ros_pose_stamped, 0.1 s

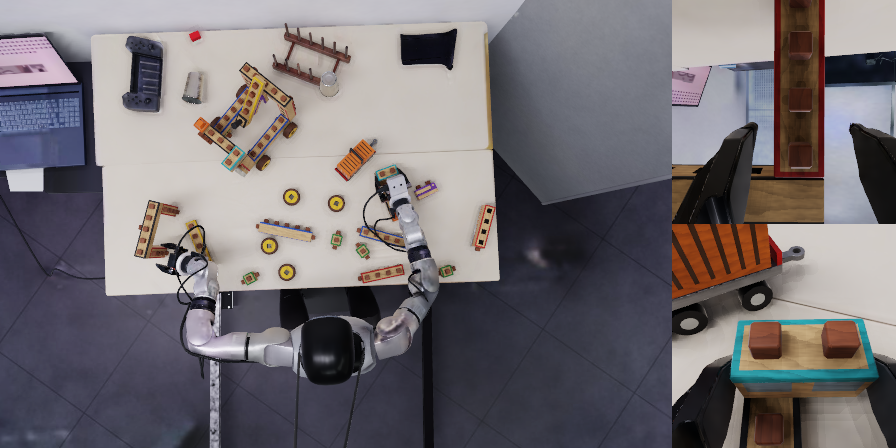R 441 -197 32, 84 23 -48, 27 -96 1, 65. L 258 471 102, 28 82 -50, -95 32 -1, 51. Camera 240 -24 1505, 5 -1 -100, -9 -100 0
right_pose: {position: {x: 0.4410, y: -0.1974, z: 0.0322}, orientation: {x: -0.853, y: -0.118, z: -0.504, w: 0.066}}
right_gripper: {position: 0.0654}
left_pose: {position: {x: 0.2578, y: 0.4707, z: 0.1016}, orientation: {x: -0.505, y: 0.704, z: 0.287, w: 0.408}}
left_gripper: {position: 0.0506}

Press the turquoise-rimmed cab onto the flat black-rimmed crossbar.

right_pose: {position: {x: 0.4390, y: -0.1954, z: 0.0286}, orientation: {x: -0.855, y: -0.121, z: -0.500, w: 0.069}}
right_gripper: {position: 0.0828}
left_pose: {position: {x: 0.2579, y: 0.4706, z: 0.1013}, orientation: {x: -0.505, y: 0.704, z: 0.288, w: 0.407}}
left_gripper: {position: 0.0515}
